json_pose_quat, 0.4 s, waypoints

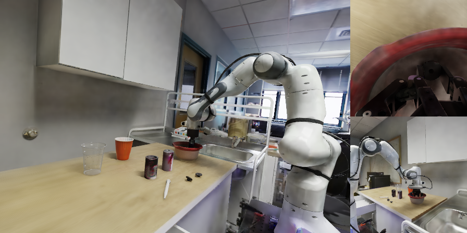R 543 -186 175, 0 1 -100, -42 91 1, 30. Camera 85 741 464, 54 -84 -6, -83 -54 9
{"arm": {"position": [0.543, -0.186, 0.175], "rotation": [0.001, 0.217, -0.976, -0.005], "gripper": 0.030}}

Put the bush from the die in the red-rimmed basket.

{"arm": {"position": [0.541, -0.187, 0.174], "rotation": [0.002, 0.217, -0.976, 0.001], "gripper": 0.045}}
